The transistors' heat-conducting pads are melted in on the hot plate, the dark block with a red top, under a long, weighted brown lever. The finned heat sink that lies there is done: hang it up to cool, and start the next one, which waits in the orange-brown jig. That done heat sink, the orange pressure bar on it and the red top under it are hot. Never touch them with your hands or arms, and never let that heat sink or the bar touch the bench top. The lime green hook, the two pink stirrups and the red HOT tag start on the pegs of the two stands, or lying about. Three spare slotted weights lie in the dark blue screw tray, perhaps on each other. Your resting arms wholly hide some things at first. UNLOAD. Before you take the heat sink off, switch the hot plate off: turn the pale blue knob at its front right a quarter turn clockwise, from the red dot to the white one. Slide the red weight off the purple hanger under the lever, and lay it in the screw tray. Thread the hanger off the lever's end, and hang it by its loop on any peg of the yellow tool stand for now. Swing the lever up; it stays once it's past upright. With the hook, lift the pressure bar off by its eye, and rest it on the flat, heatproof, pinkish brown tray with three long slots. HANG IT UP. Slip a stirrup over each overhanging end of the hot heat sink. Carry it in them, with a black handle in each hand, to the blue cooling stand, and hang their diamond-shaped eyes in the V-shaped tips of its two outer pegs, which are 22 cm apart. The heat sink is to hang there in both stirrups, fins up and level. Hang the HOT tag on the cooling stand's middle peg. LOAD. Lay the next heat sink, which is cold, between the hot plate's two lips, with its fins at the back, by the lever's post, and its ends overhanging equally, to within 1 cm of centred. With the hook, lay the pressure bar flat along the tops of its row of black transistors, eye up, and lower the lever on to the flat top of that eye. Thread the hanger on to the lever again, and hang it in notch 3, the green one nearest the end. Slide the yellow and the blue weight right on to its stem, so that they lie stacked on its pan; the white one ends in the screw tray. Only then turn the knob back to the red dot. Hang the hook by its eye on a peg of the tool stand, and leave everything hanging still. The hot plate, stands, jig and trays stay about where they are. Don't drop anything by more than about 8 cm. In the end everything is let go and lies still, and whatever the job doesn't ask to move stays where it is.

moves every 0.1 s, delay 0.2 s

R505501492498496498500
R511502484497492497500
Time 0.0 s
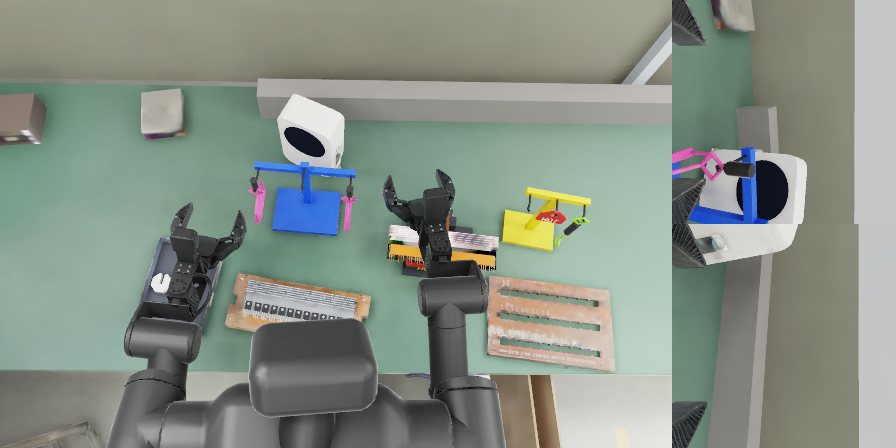C568 R548768397484526595599500516108e562764252 L438766373515524596599499485109e423761228

R524502470495486493490e557485482
R530505458492481490490e570476476
R538506451491479487476
R536508447491478489481
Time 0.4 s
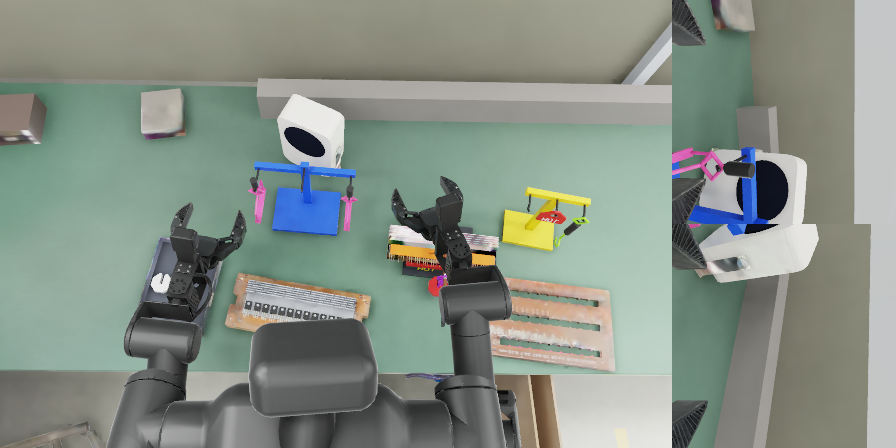C568 R552769388470533589594497533105e575760247 L438766373515524596599499485109e423761228

R538510446491478489471
R538513446490478488480
R539518447490478488471
R538520448490478488479
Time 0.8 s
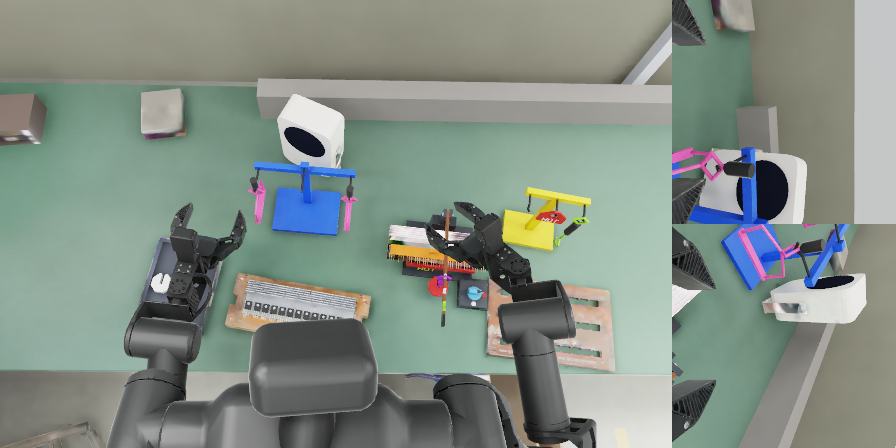C568 R566772364446552567573489567072e601744236 L438766373515524596599499485109e423761228

R539526451490478488470
R539529454490478489479
R539534462490479489480
R538536469490479490489
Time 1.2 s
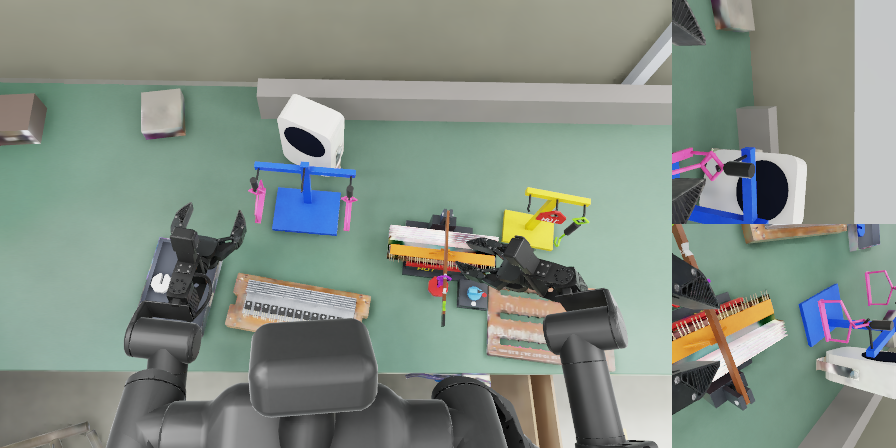C568 R578779346438566542548489587044e611731232 L438766373515524596599499485109e423761228

R532535478491482492494
R528533487493485492500
R519524493495489494500
R513516497497493497500
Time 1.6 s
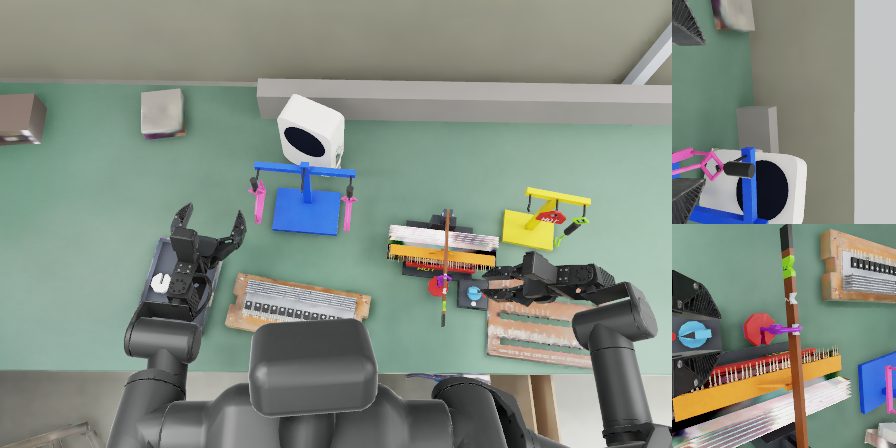C568 R592793334439578515520497598030e617723239 L438766373515524596599499485109e423761228

R506507499499497499500
R502502500
hold
hold
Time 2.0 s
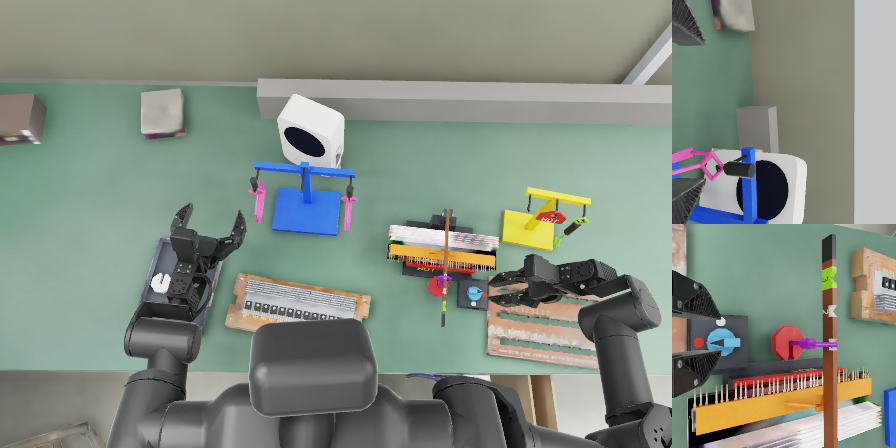C568 R596799332441581507511500599030e618723246 L438766373515524596599499485109e423761228

R494509502
R488518504
R485522503
R486520502
R488517502
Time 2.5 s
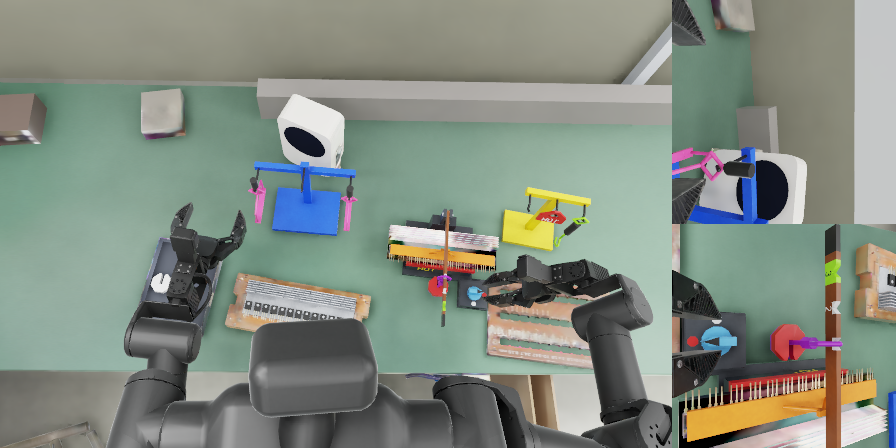C568 R593803333442581507511500599030e618725247 L438766373515524596599499485109e423761228

R488515502
R493509502500500500494
R497503501500500500494
R500500501500500500487
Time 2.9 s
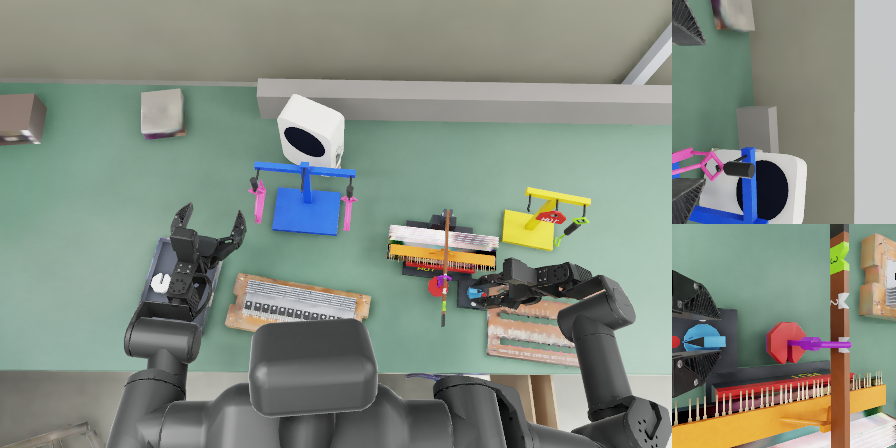C568 R589810333442581506511500599029e615728248 L438766373515524596599499485109e423761228

R500501500500500500487
R500501500500500500488
R500501500500500500490
R500500500500500500492
